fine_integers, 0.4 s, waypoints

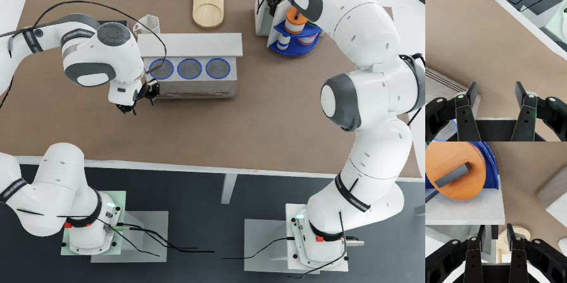R 699 -202 228, 19 17 -97, -67 74 0, 36. L 286 214 172, 0 0 -100, -59 81 0, 60. Camera -187 -27 1094, 37 1 -93, 6 -100 1
69851,-20186,22764,-10425,27072,1393,3578,28600,21409,17220,9783,-29831,-23,6009

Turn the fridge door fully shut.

69750,-20249,22558,-10327,27004,1369,7,28608,21407,17219,9730,-29856,-37,6010
